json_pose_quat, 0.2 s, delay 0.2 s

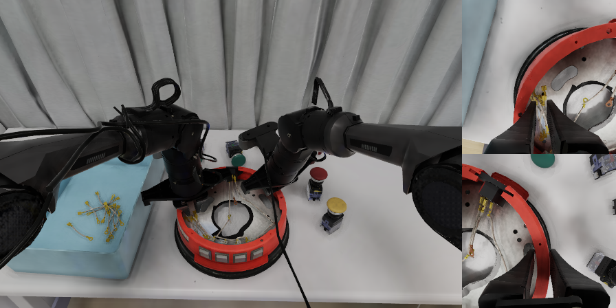R 452 -101 62, 32 12 -94, 47 -88 5, 18. L 392 61 68, 12 -1 -99, 32 -95 5, 12. Camera -2 -16 552, 75 0 -66, -1 -100 -1
{"right": {"position": [0.452, -0.101, 0.062], "rotation": [0.017, -0.955, -0.242, -0.171], "gripper": 0.018}, "left": {"position": [0.392, 0.061, 0.068], "rotation": [0.015, 0.985, 0.164, 0.061], "gripper": 0.012}}

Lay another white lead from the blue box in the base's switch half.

{"right": {"position": [0.449, -0.104, 0.057], "rotation": [0.019, -0.959, -0.230, -0.161], "gripper": 0.013}, "left": {"position": [0.389, 0.161, 0.132], "rotation": [0.032, 0.951, 0.300, 0.070], "gripper": 0.011}}
